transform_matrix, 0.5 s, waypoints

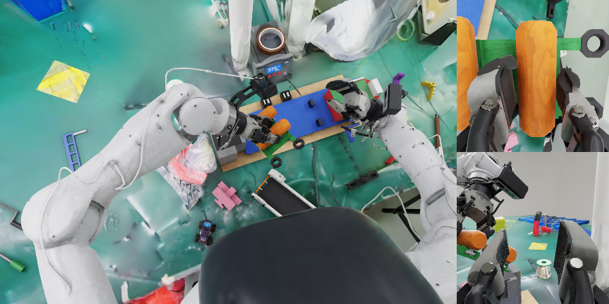R 441 -307 300, 36 77 53, 91 -41 -1, 46. L 380 -137 267, -23 -73 -64, -77 -26 58, 35. Camera 193 25 1044, 21 -5 -98, -25 -97 0
right matrix: -0.212 0.910 0.357 0.441 -0.481 -0.415 0.772 -0.307 0.851 -0.008 0.526 0.300; gripper: 0.046
left matrix: 0.588 -0.774 -0.233 0.380 -0.629 -0.257 -0.734 -0.137 0.508 0.579 -0.638 0.267; gripper: 0.035

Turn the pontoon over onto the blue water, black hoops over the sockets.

right matrix: -0.212 0.910 0.357 0.441 -0.482 -0.415 0.772 -0.307 0.850 -0.008 0.526 0.300; gripper: 0.045
left matrix: 0.873 -0.432 -0.225 0.381 -0.349 -0.233 -0.908 -0.099 0.340 0.871 -0.354 0.341; gripper: 0.000
